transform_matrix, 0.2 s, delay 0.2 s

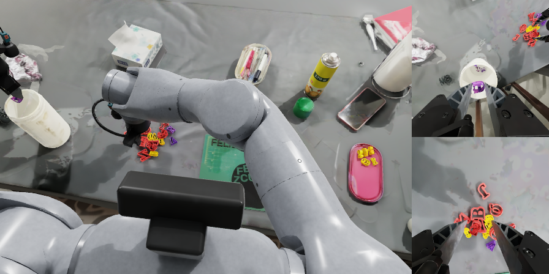R 368 209 49, 2 6 -100, 98 -21 1, 46. L 362 502 228, 0 -1 -100, -53 -85 1, 24. Camera 5 -28 864, 42 5 -90, 12 -99 0
right matrix: 0.209 0.978 0.022 0.368 0.976 -0.210 0.058 0.209 0.061 0.009 -0.998 0.049; gripper: 0.046
left matrix: 0.850 -0.526 0.000 0.362 -0.526 -0.850 -0.007 0.502 0.004 0.006 -1.000 0.228; gripper: 0.024

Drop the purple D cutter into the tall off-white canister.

right matrix: 0.207 0.978 0.021 0.365 0.976 -0.208 0.056 0.216 0.059 0.009 -0.998 0.039; gripper: 0.047
left matrix: 0.850 -0.526 0.000 0.362 -0.526 -0.850 -0.006 0.502 0.003 0.005 -1.000 0.229; gripper: 0.021
